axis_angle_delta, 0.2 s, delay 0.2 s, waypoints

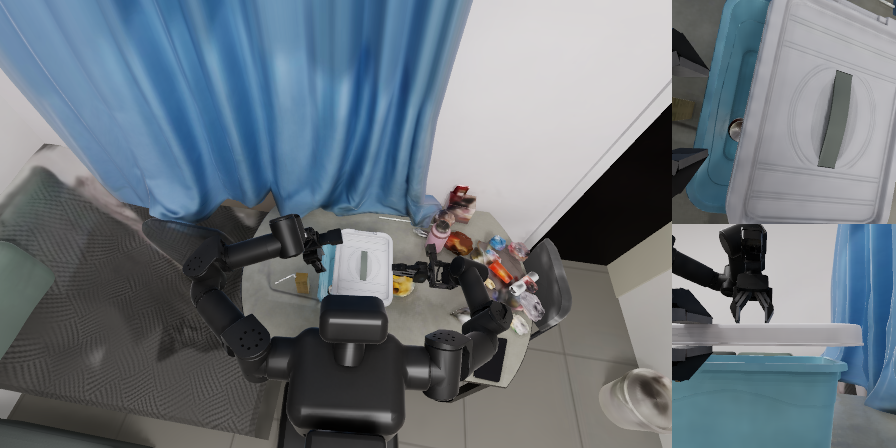R 418 -173 196, 3 100 7, 0 7 -100, 20. L 401 105 252, 6 -31 -95, -98 -18 0, 62. Camera -187 23 1410, 55 3 -84, 6 -100 1

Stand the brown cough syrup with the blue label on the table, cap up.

right position: -1.4 -4.5 0.1; rotation: -0.22 0.02 -0.97 1.9; gripper: 0.0
left position: 0.0 0.0 0.0; rotation: -0.81 -0.55 -0.22 0.2; gripper: 6.2
